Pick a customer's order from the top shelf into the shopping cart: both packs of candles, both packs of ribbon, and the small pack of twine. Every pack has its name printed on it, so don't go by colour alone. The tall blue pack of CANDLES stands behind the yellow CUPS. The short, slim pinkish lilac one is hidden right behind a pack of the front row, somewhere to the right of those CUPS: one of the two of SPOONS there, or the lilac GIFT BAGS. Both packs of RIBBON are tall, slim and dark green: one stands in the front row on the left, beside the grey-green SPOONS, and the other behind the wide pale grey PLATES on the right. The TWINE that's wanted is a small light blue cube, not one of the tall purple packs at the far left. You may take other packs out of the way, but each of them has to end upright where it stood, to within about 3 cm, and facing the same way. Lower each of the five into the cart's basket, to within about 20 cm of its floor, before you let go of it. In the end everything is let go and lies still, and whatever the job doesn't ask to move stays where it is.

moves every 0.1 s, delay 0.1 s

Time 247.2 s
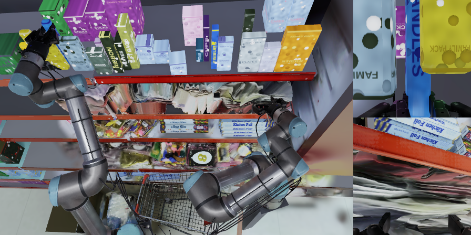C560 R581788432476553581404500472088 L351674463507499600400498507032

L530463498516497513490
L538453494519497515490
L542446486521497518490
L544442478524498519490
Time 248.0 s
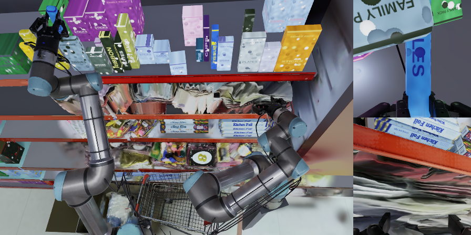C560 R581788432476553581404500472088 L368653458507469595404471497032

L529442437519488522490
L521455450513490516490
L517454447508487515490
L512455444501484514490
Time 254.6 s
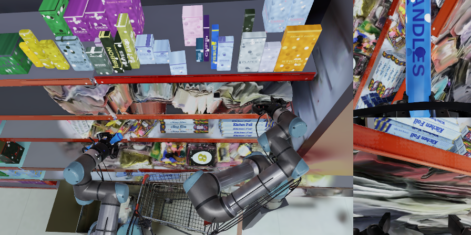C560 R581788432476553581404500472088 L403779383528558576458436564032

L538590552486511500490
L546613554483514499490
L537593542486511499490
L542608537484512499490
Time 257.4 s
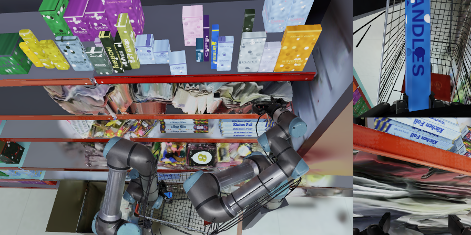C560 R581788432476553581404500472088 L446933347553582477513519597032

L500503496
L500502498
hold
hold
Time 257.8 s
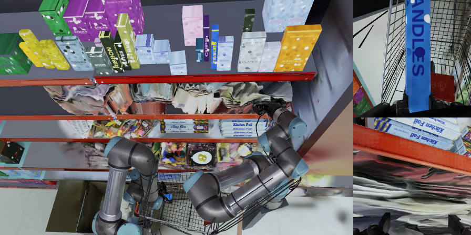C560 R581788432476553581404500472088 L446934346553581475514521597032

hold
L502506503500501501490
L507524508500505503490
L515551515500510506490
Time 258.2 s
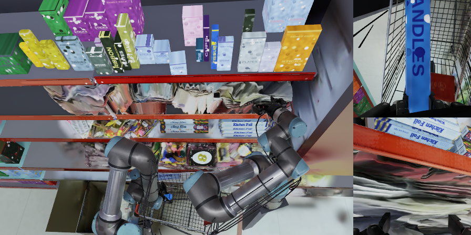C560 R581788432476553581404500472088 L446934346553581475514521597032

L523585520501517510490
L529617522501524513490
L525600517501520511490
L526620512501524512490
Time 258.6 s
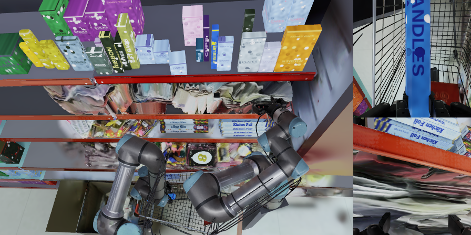C560 R581788432476553581404500472088 L450952350544584469524522595032

L525635504501527514490
L520611501501522511490
L518625494501525512490
L513630487501527512490
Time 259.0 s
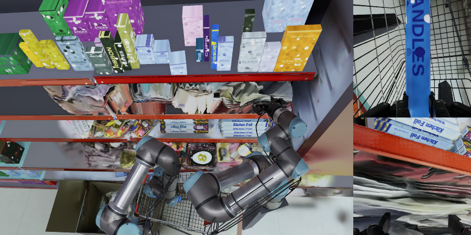C560 R581788432476553581404500472088 L456981352529588463540524588032

L509603487501521510490
L504604483501522510490
L500592482501520509490
L499576484501517508490
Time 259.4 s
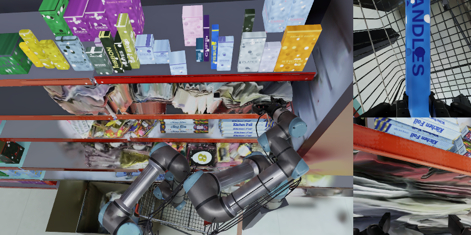C560 R581788432476553581404500472088 L459999349513590459554528580032

L498554488501512505490
L499533492501507503490
L499517496501504502490
L500508498
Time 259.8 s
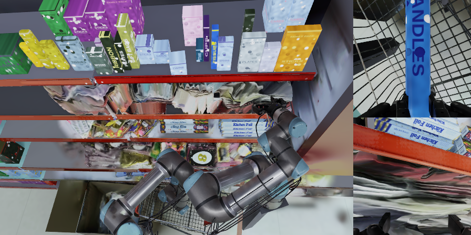C560 R581788432476553581404500472088 L458999346504591459561530573032

L500503500
hold
hold
hold
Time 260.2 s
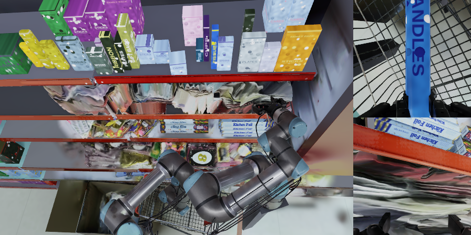C560 R581788432476553581404500472088 L458999345503591459562530573032

hold
hold
hold
L498492501500498499536
L496486502500496499536
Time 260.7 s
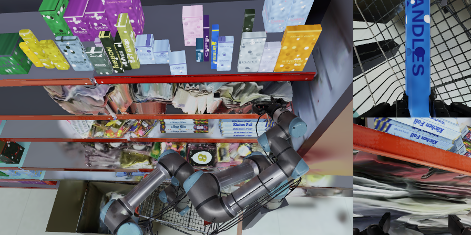C560 R581788432476553581404500472088 L458999345503591459562530573032

L491466507500491498536
L487448512501486498536
L483431517501482498535
L481418520501479498519
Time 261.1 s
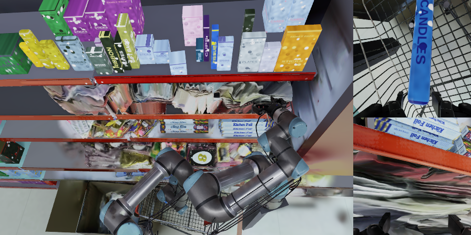C560 R581788432476553581404500472088 L456999347506591460557530576057

L485434517501483498500
L485429518500482499500
L485426520500481499500
L485418524500479499500
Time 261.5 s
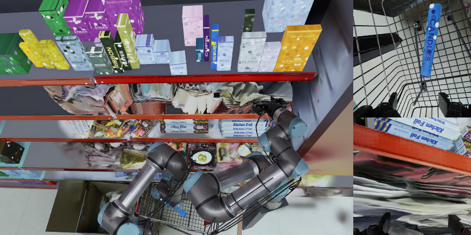C560 R581788432476553581404500472088 L452999351513592462545529584067

L488434520500483499500
L488430522500483500500
L488426523500482500500
L487418527500480501500
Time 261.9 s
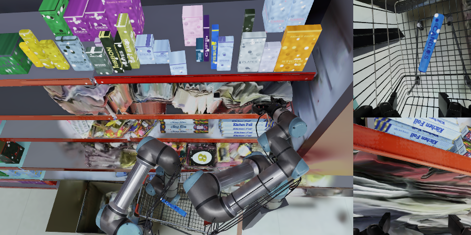C560 R581788432476553581404500472088 L449983356519591464532529590067

L490434521500484501500
L489430523500483501500
L489427525500482501500
L488419528500481502500
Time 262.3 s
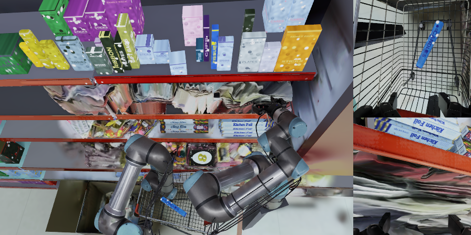C560 R581788432476553581404500472088 L447965362523592467518529594067

L487411531500479502500
L490430524500484502500
L489428524500484502500
L489426524500483502500
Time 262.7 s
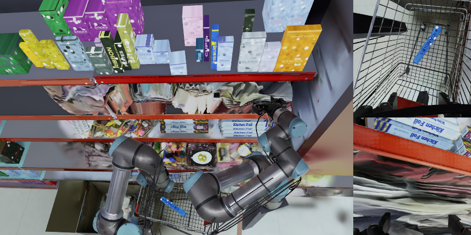C560 R581788432476553581404500472088 L444946369526592471503529596067

L488418527501482502500
L488411529502480503500
L490430522502485502500
L490427522502485503500
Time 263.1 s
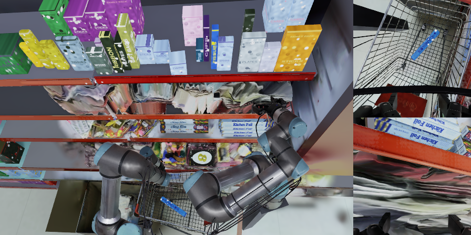C560 R581788432476553581404500472088 L442928375528593476488529595067

L490425522503484503500
L489416524503483503500
L491432520503486502500
L491428520504486502500
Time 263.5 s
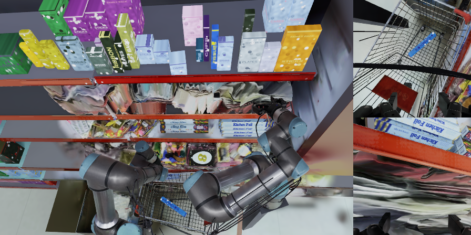C560 R581788432476553581404500472088 L440910380529594481475526593067

L490424519505485502500
L489416521506483502500
L491432517505487502500
L491427517506486502500
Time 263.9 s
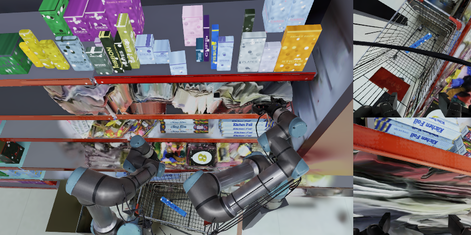C560 R581788432476553581404500472088 L438892385529595488463522590067

L490424517507485501500
L489415518508484501500
L491431514507487501500
L490427514508486501500
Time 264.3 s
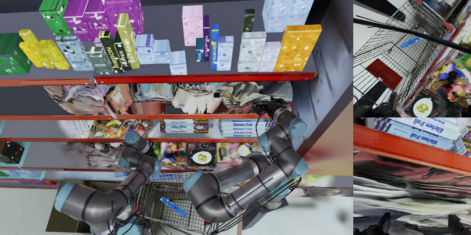C560 R581788432476553581404500472088 L435875389529596497453517586067

L490423515509486500500
L489414516510484500500
L491430513509487500500
L490426513510487499500
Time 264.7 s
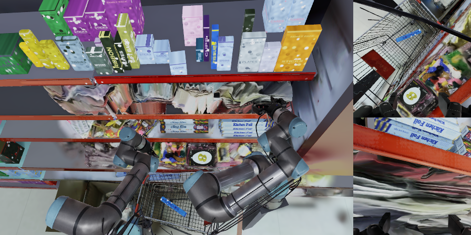C560 R581788432476553581404500472088 L433857393528596507443511581067

L490422513511486499500
L489414515512485499500
L491430512510488499500
L490426512510487498500
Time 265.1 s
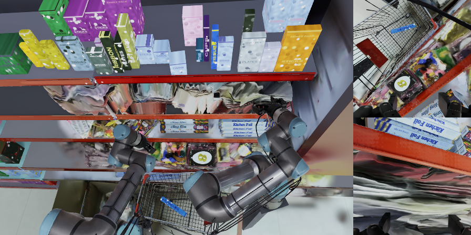C560 R581788432476553581404500472088 L431838396527595518434505575067

L490422513511487498500
L489413514513486497500
L491430511511489498495
L490426512512488497495
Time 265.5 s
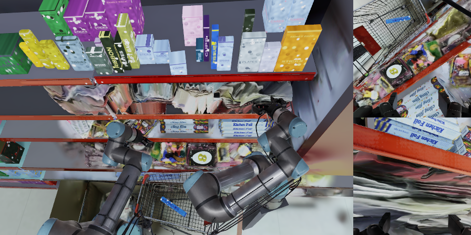C560 R581788432476553581404500472088 L429820399526592529426500567067

L490422513512488497495
L489413514514487496490
L491430512511489497500
L490425512512489496500
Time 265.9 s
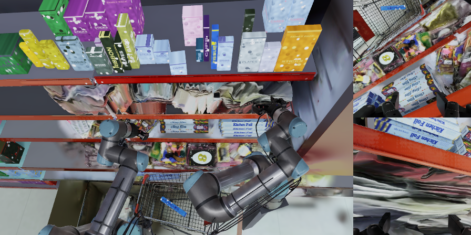C560 R581788432476553581404500472088 L426802403525588541420495559063

L490422513513489496500
L489413515514488495504
L491430512511490496505
L490426513512490496505
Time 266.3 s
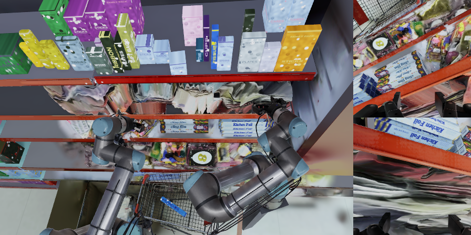C560 R581788432476553581404500472088 L424784406523582552414492551058

L490422514513489495505
L489414516515489494500
L491430513512491495500
L490425515513491495500
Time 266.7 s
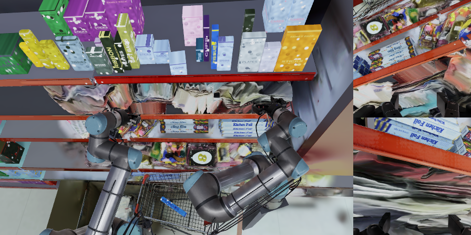C560 R581788432476553581404500472088 L422766409521576562410491542063

L490423517513490495500
L489414520515489494500
L491431516512491495500
L490427518513491495500
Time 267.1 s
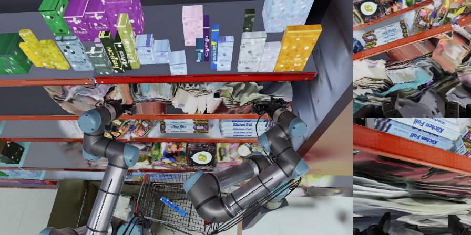C560 R581788432476553581404500472088 L419748413519567571406491533063

L490424520513491494500
L489416524515490494500
L491432519512492495500
L490428521513491494500
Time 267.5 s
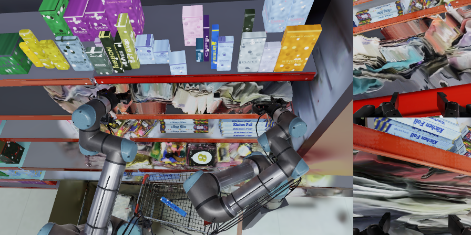C560 R581788432476553581404500472088 L417730418516558580404492525063

L489425524514491494500
L488417529516490493500
L491434524513492495500
L490431528514491494500
